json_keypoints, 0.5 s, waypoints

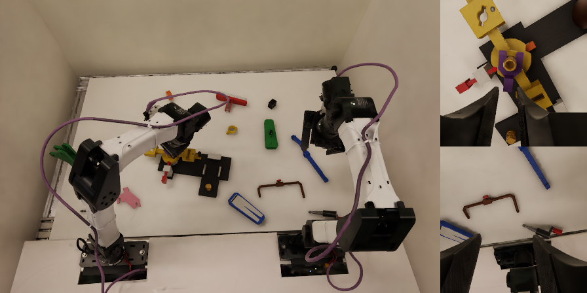R 238 -316 222, 33 -6 -94, -20 -98 -1, 63. L 307 124 121, 37 42 -83, 74 -67 -1, 23. Camera -169 -24 945, 51 -1 -86, -4 -100 -1
{"right": {"points": [198.6, -308.5, 334.9, 246.3, -275.0, 222.0, 229.4, -356.3, 221.3]}, "left": {"points": [262.5, 73.5, 220.7, 322.8, 109.6, 121.1, 291.0, 138.4, 121.5]}}

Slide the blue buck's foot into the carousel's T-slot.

{"right": {"points": [198.6, -308.4, 335.0, 246.2, -274.8, 222.1, 229.2, -356.4, 221.4]}, "left": {"points": [255.3, 62.3, 237.7, 313.4, 97.1, 136.3, 281.0, 125.2, 136.5]}}
